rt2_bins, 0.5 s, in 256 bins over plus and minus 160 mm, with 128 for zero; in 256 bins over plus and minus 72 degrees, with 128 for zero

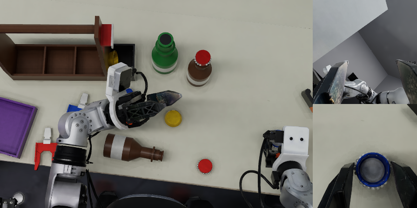R 272 -241 33, 72 5 -69, 4 -100 -3, 43. L 284 3 204, 13 -82 56, -54 42 73, 58. Camera 80 3 967, 25 3 -97, 11 -99 0

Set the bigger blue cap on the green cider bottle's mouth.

0 128 184 186 127 67 177 137 128 128 128 128 128 128 78
